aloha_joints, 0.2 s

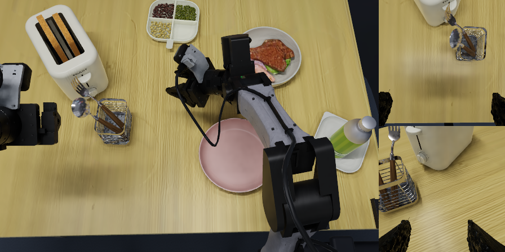R joints 10 111 77 -16 -49 -35, 441 -4 142, 29 82 -50, 92 -39 -10, 55. L joints 11 78 99 -85 6 10, 276 249 308, 45 -2 -89, -2 -100 1, 94. Camera 40 -28 873, 36 -1 -93, -2 -100 0
[0.197, 1.359, 1.721, -1.476, 0.106, 0.177, 1.00, 0.173, 1.935, 1.338, -0.276, -0.862, -0.617, 0.58]

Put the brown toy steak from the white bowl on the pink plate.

[0.197, 1.359, 1.721, -1.476, 0.106, 0.177, 1.00, 0.044, 1.943, 1.516, -0.659, -0.699, -0.719, 0.66]
